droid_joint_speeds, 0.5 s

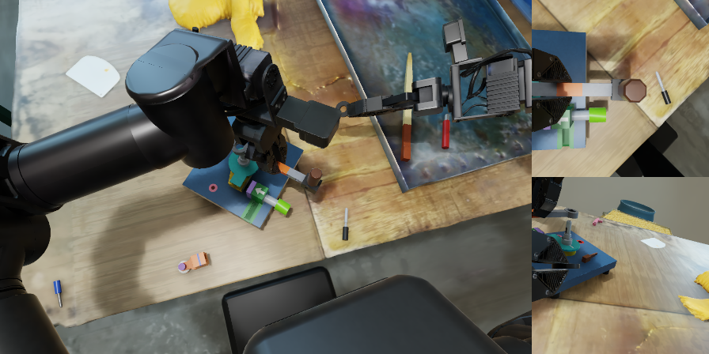R joints 86 -97 -84 -100 -133 51 13, 442 -225 170, 31 82 -49, 18 -55 -81, 6. L joints 84 154 96 -111 17 41 -85, 367 -33 169, -18 -18 -97, -72 69 1, 16. Camera 170 38 709, 31 -8 -95, -25 -97 0

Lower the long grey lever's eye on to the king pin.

[0.00, 0.00, 0.00, 0.00, 0.00, 0.00, 0.00, 1.00, 0.02, 0.02, -0.04, 0.00, -0.02, 0.00, 0.03, 1.00]
